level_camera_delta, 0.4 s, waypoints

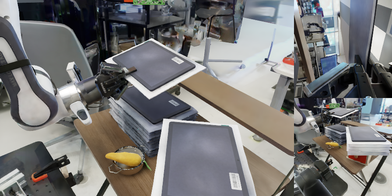R -43 317 682, 89 -26 38, -21 -96 -17, 13. Camera 572, 0 51 86, 100 0 0

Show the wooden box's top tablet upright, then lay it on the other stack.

R496581531478492525487
